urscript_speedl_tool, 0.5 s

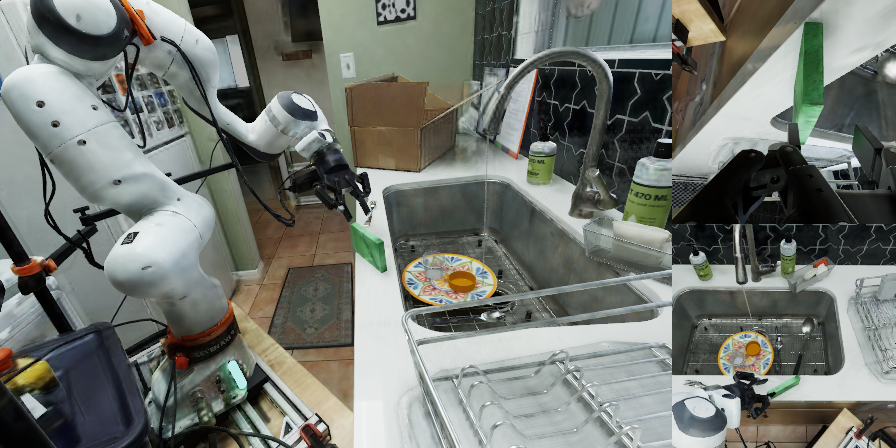R 6 313 693, 34 66 -66, 89 0 46, 45. Camera 659, -6 43 90, 99 14 0

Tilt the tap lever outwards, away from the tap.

speedl(in_tool([-0.085, 0.096, 0.033, -0.29, 0.13, -0.33]), a=5)
rq_move(128)
